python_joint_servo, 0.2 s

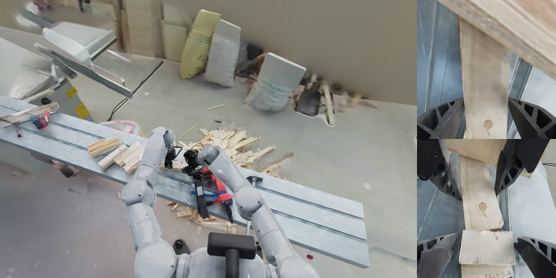R joints -12 -110 -17 -15 65 18 43, 555 233 36, 17 65 -74, 98 -19 6, 71. L joints 16 -58 -24 -42 -163 -7 89, 557 305 31, 1 -7 -100, 100 1 1, 46. Camera -70 65 1090, 62 4 -78, 10 -100 3
right.servo_j([-0.207, -1.923, -0.299, -0.268, 1.142, 0.312, 0.758])
right.gripper.move(0.071)
left.servo_j([0.272, -1.006, -0.412, -0.726, -2.846, -0.126, 1.546])
left.gripper.move(0.046)

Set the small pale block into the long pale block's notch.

right.servo_j([-0.133, -1.786, -0.266, -0.518, 1.173, 0.378, 0.678])
left.gripper.move(0.059)
